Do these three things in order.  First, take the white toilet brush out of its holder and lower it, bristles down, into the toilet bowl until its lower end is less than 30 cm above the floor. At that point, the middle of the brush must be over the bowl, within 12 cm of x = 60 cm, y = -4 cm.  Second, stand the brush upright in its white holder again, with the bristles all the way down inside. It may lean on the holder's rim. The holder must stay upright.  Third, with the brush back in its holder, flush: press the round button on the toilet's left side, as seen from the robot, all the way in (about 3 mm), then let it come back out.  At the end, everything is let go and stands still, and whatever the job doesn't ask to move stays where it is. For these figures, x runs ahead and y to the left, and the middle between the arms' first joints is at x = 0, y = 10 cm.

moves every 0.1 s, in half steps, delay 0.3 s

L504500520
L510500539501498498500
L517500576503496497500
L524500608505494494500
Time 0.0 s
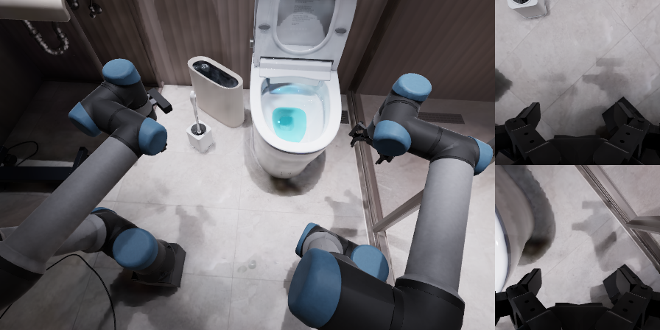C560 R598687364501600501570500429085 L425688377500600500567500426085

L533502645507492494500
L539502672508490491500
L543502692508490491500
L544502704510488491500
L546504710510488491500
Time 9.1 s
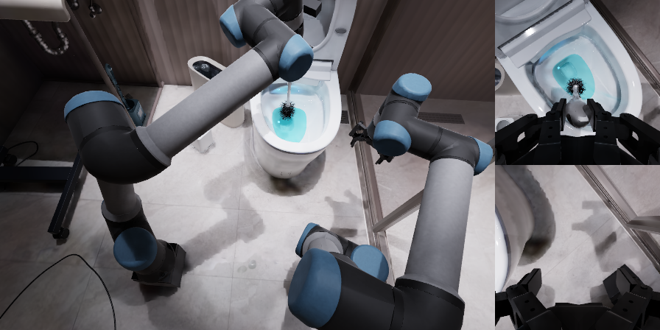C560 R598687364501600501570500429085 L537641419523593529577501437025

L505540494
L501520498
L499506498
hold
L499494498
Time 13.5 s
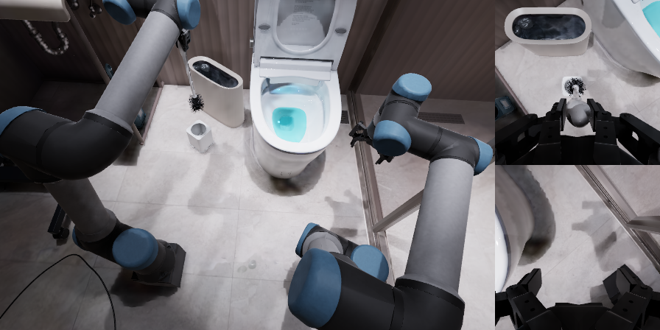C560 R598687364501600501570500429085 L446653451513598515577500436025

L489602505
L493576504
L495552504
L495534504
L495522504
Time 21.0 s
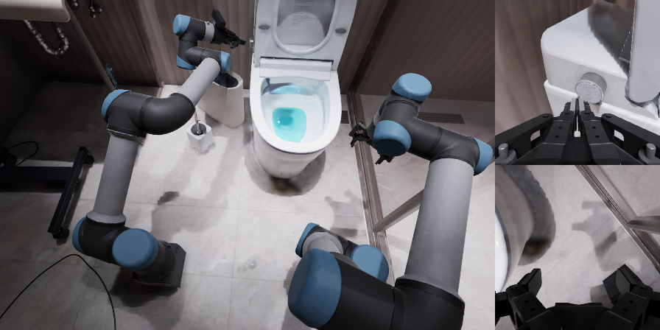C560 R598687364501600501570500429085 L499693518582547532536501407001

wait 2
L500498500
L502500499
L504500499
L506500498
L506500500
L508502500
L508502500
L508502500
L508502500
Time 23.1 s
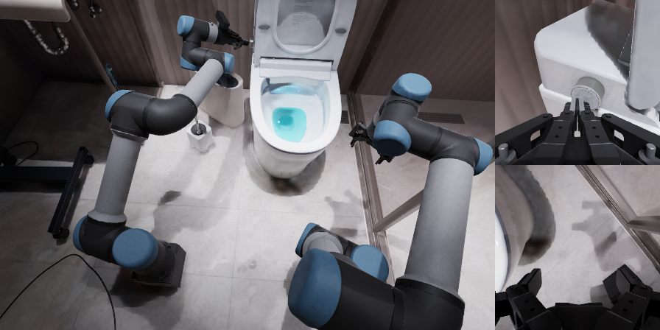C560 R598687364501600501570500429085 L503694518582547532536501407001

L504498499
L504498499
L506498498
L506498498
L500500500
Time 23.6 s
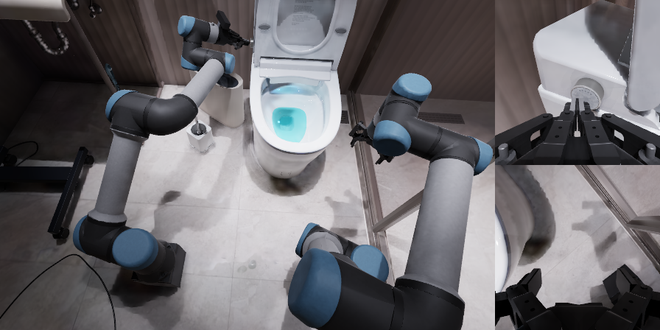C560 R598687364501600501570500429085 L503694518582547532536501407001

hold
L498500499
L497500497
L495500497
L495500497
L495500497
L495500497
L495500497
L482498497
L468498499
L442488494500500500540
L418476491500500500540
L411466487500500500540
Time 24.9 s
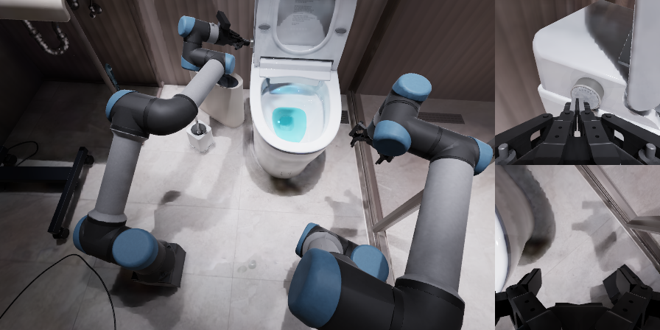C560 R598687364501600501570500429085 L503694518582547532536501407001

L410458485500500500540
L425460485500498500540
L438464487500498500540
L453472489500498500540
L464478492500500500540
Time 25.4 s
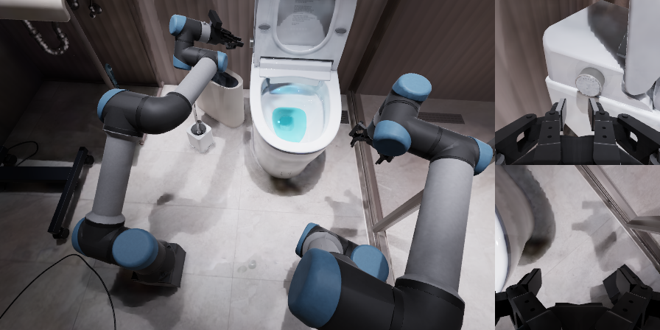C560 R598687364501600501570500429085 L494692517583547531535500406034

L474482495500500500537
L480486498500500500524
L483488499500500500509
L485490500
L485490500
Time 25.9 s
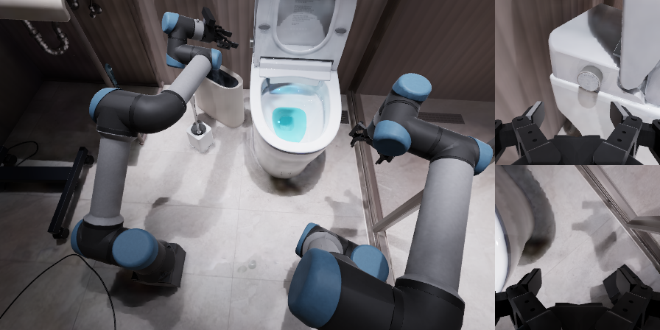C560 R598687364501600501570500429085 L489689516583547531536500407078

L487490500
L492492500
L494494500
hold
hold
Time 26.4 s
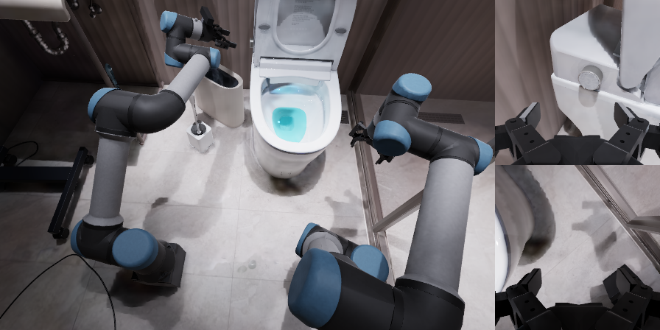C560 R598687364501600501570500429085 L488688515583547531535500407085

L502504499
L504504499
L504504499
L504504499
L504502501
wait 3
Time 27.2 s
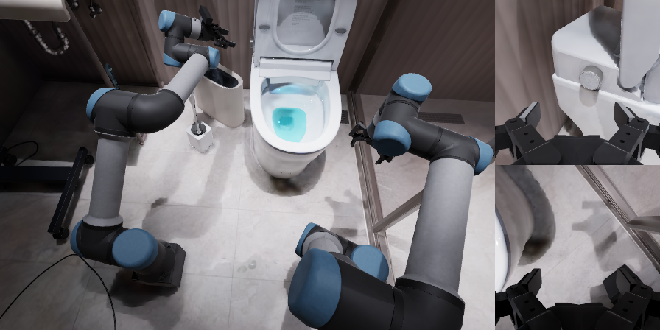C560 R598687364501600501570500429085 L487687515582547532536500407085

hold
hold
hold
L500504500
L498504501
L498504501
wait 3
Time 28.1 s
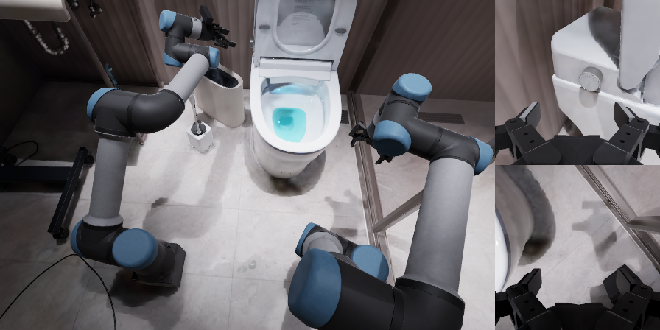C560 R598687364501600501570500429085 L487687515583547532536500407085

hold
hold
hold
hold
hold
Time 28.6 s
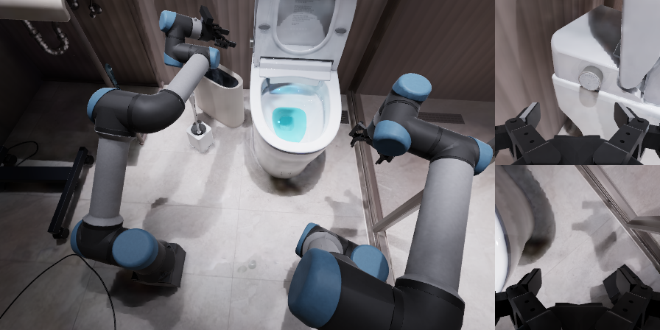C560 R598687364501600501570500429085 L487687516583547532536500407085

hold
hold
hold
hold
hold
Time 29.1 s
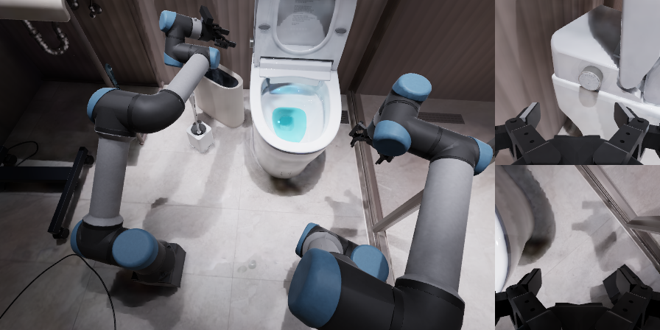C560 R598687364501600501570500429085 L487687515583547531536500407085

done
